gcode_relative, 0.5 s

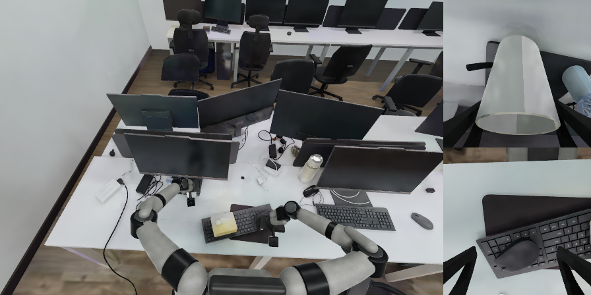R 298 -176 134, -2 1 -100, 1 100 1, 89. L 525 258 103, 41 8 -91, -21 98 0, 69. Camera -50 76 1176, 64 1 -77, 5 -100 3

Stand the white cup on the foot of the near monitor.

T1 G91 G1 X0.0 Y0.0 Z0.0 A0.0 B0.0 C0.0 S90.0
T2 G91 G1 X18.5 Y-0.1 Z-7.9 A0.0 B-0.1 C-0.3 S67.3
